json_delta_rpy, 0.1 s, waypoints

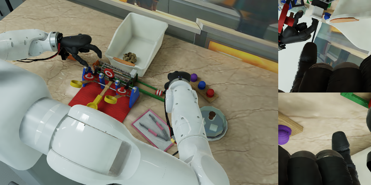R 502 -221 65, 5 40 -91, -99 10 -1, 34, tips -30 -121 196, -22 -166 190, -18 -125 116, -7 -127 104, 11 -118 94. L 446 106 137, -34 -81 -48, 82 -50 26, 51, tips -24 122 213, -18 178 196, -20 130 109, -8 128 98, 9 125 91. Camera -151 -400 964, 52 26 -81, 44 -90 0

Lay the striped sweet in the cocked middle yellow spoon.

{"right": {"position": {"x": -15.0, "y": 21.9, "z": -2.5}, "rotation": {"roll": 0.6, "pitch": 0.5, "yaw": 1.0}, "grip": 0.42, "thumb": {"thumb_x": 0.2, "thumb_y": -0.2, "thumb_z": -0.1}, "index": {"index_x": 0.2, "index_y": 0.2, "index_z": -0.1}}, "left": {"position": {"x": 0.2, "y": 0.0, "z": 0.4}, "rotation": {"roll": -0.5, "pitch": 0.3, "yaw": 0.1}, "grip": 0.57, "thumb": {"thumb_x": 1.8, "thumb_y": 1.1, "thumb_z": -0.4}, "index": {"index_x": 1.4, "index_y": -1.8, "index_z": -0.5}}}
